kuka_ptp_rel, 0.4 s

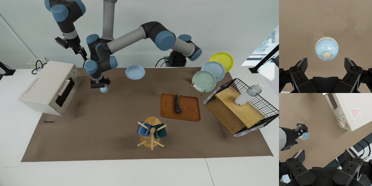R joints -203 -116 116 -89 -91 17, 326 -411 310, -4 0 -100, -65 -76 3, 85. L joints -247 -33 45 -97 -104 -71, 395 -308 74, -26 -1 -96, 9 -100 -1, 78. Camera 1036 -45 901, -56 3 -83, 4 100 2

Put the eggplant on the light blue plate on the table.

L: PTP_REL {A1 0.00, A2 0.11, A3 -0.24, A4 0.11, A5 0.00, A6 0.00}
L: GRIP(78.3)
